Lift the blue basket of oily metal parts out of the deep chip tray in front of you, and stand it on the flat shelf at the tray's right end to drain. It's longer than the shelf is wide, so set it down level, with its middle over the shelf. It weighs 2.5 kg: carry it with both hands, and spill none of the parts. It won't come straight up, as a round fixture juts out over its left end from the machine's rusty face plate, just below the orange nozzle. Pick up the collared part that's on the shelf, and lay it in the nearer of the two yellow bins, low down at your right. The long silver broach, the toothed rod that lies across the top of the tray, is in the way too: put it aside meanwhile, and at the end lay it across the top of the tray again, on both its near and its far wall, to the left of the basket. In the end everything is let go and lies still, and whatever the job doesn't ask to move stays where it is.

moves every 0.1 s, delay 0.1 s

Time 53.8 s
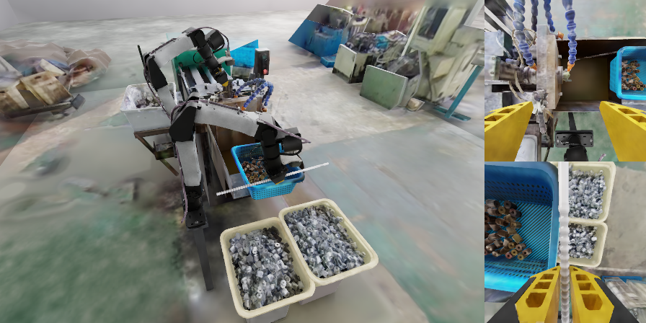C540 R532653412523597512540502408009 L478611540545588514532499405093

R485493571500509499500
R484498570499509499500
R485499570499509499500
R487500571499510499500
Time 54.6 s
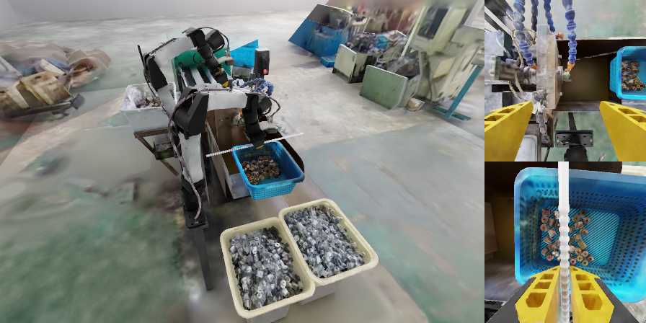C540 R516653464522597511540502408009 L478611540545588514532499405093

R490503576499509497500
R490506576499508497500
R490509575499507497500
R492519565498507497500
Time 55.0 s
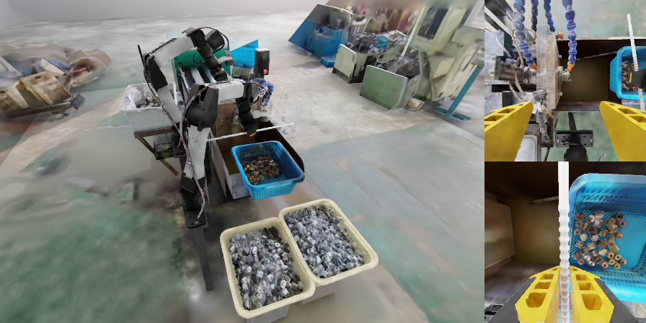C540 R509654489522597511538502407009 L478611540545588514532499405093

R495529556499506497500
R498538541498506497500
R501542531498505497500
R504536522498504496500
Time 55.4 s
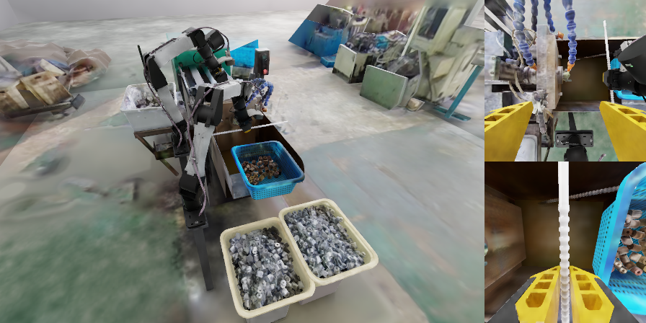C540 R506664504522597510535502406009 L478611540545588514532499405093

R505530516498503496500
R505519510498502496500
R505513505498502497500
R505510503497502497500
